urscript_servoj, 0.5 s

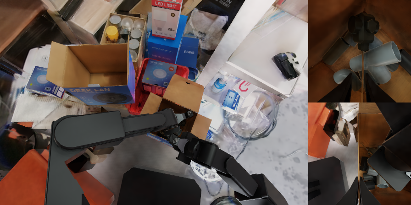R joints -41 21 50 -105 -55 16 75, 389 23 305, 15 61 -77, 97 -26 -1, 2. L joints 83 -19 -114 81 88 4 -58, 475 45 210, 6 -7 -100, -88 -48 -2, 20. Camera 349 86 976, 27 5 -96, 17 -99 0
servoj([-0.7213, 0.3643, 0.8734, -1.8333, -0.9643, 0.2742, 1.3072]) # right
rq_move(250) # right
servoj([1.4493, -0.3333, -1.9924, 1.4189, 1.5306, 0.0645, -1.0137]) # left
rq_move(205) # left

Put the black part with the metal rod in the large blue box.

servoj([-0.7192, 0.3647, 0.8723, -1.8352, -0.9614, 0.2718, 1.3042]) # right
rq_move(255) # right
servoj([1.3809, -0.3337, -1.9717, 1.4066, 1.4659, 0.0731, -1.0152]) # left
rq_move(207) # left
